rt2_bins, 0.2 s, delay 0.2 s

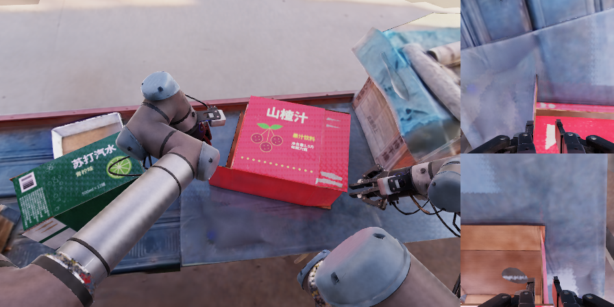R 360 -372 165, 18 61 -77, -96 30 1, 23. L 496 52 201, -9 -31 -95, 97 -25 0, 28. Camera 60 25 995, 48 -4 -87, -8 -100 0

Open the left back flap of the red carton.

0 135 130 134 124 129 128 215 136 127 127 120 130 124 204
